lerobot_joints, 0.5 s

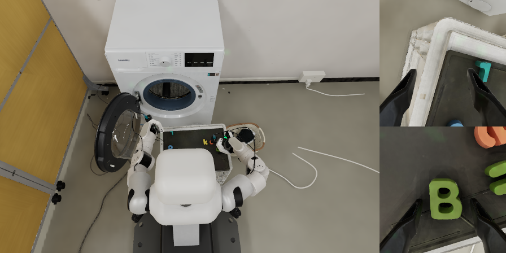R joints -44 -55 78 16 54 41 40, 306 -206 478, 10 30 -95, 95 -31 0, 40. L joints -53 11 -42 64 -70 23 52, 410 141 522, 44 -15 -89, 31 -90 30, 40. Camera -132 -11 1608, 46 -2 -89, -3 -100 1
{"right_j1.pos": -43.6, "right_j2.pos": -55.1, "right_j3.pos": 77.7, "right_j4.pos": 16.2, "right_j5.pos": 54.3, "right_j6.pos": 40.8, "right_j7.pos": 39.7, "right_grip.pos": 97, "left_j1.pos": -52.5, "left_j2.pos": 11.4, "left_j3.pos": -42.4, "left_j4.pos": 63.6, "left_j5.pos": -70.0, "left_j6.pos": 23.2, "left_j7.pos": 51.9, "left_grip.pos": 97}

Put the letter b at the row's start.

{"right_j1.pos": -43.9, "right_j2.pos": -55.3, "right_j3.pos": 78.2, "right_j4.pos": 16.0, "right_j5.pos": 54.6, "right_j6.pos": 40.8, "right_j7.pos": 39.7, "right_grip.pos": 43, "left_j1.pos": -52.5, "left_j2.pos": 11.4, "left_j3.pos": -42.4, "left_j4.pos": 63.6, "left_j5.pos": -70.0, "left_j6.pos": 23.2, "left_j7.pos": 51.9, "left_grip.pos": 97}
